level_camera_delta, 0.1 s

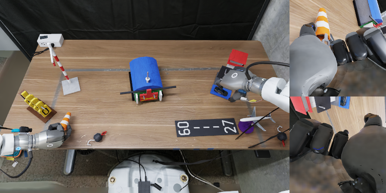R 341 654 431, 42 86 27, 42 8 -91, 48, tips -86 -134 224, -82 -192 225, -38 -138 130, -17 -140 127, 0 -150 119. L -377 810 353, 4 36 93, 98 16 -10, 32, tips -56 150 219, -58 194 220, -22 148 125, -2 150 121, 15 159 110. Camera 869, 0 85 53, 100 0 0

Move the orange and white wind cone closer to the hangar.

R563497485494530508503t500499500l500500500 L525505532502511502468i500499500
